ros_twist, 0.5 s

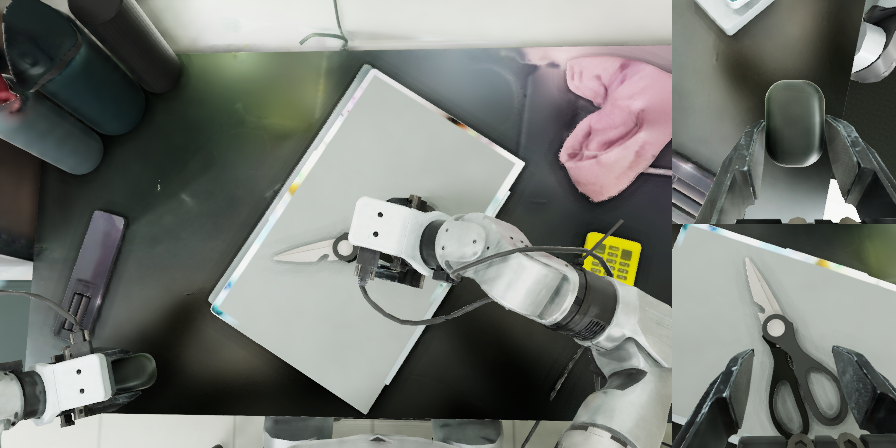R 256 3 86, 16 61 -78, 97 -24 2, 58. L 100 294 49, 14 -60 -79, -97 -24 2, 40. Camera 154 -4 847, 15 6 -99, 1 -100 -6

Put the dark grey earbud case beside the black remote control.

right_twist: {linear: {x: 0.001, y: 0.000, z: 0.000}, angular: {x: 0.00, y: -0.01, z: 0.00}}
right_gripper: {position: 0.057}
left_twist: {linear: {x: 0.001, y: 0.001, z: 0.000}, angular: {x: 0.01, y: 0.00, z: -0.01}}
left_gripper: {position: 0.025}
